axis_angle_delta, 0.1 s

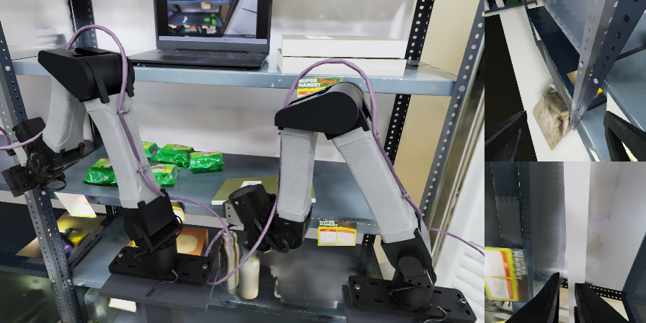R 243 52 58, 98 5 -18, 17 11 98, 11. L 178 669 91, 35 76 -54, 91 -42 0, 70. Camera -458 0 498, 90 14 -42, 16 -99 2

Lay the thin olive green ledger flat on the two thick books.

right position: -1.4 -0.6 7.5; rotation: 0.71 -0.70 -0.07 7.0; gripper: 0.0
left position: 0.0 0.0 0.0
